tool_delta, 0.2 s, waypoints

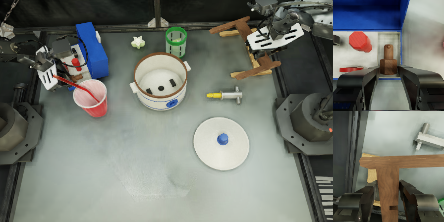R 288 645 510, -2 97 23, -95 6 -31, 34. L -331 749 491, 43 88 20, 42 0 -91, 26. Camera 778, 0 90 44, 100 0 0

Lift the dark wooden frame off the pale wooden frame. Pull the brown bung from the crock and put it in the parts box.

R507530488501496476466 L500500500500500500474
